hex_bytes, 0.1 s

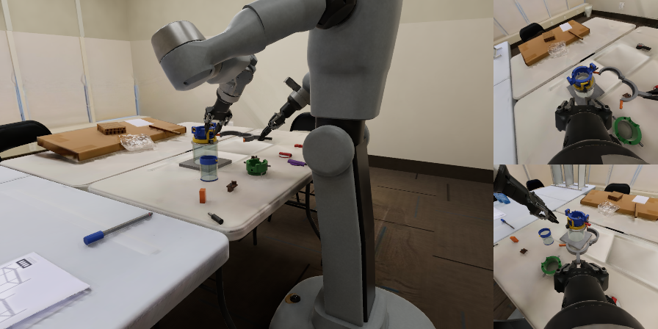R 55 258 1230, -70 71 -3, -4 0 100, 12. L -133 224 1130, -38 78 50, 89 15 43, 33. Camera 371, 0 29 96, 100 0 0

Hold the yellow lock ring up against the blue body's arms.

800800800800800800FFF82780C80B7EB7E67DBAAB
